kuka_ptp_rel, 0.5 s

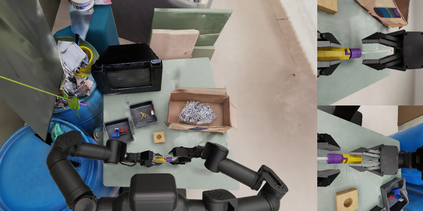R joints -27 -70 56 -137 -25 33 39, 252 -102 111, -6 65 -76, 100 8 -1, 41. L joints 100 136 48 -120 51 -2 5, 244 -36 72, 3 -83 -55, -100 -4 0, 26. Camera 76 -7 1314, 38 -1 -92, 2 -100 2

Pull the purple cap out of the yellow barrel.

R: PTP_REL {A1 1.01, A2 2.00, A3 1.69, A4 2.00, A5 2.45, A6 -0.76, A7 -0.71}
R: GRIP(41.8)
L: GRIP(0.0)
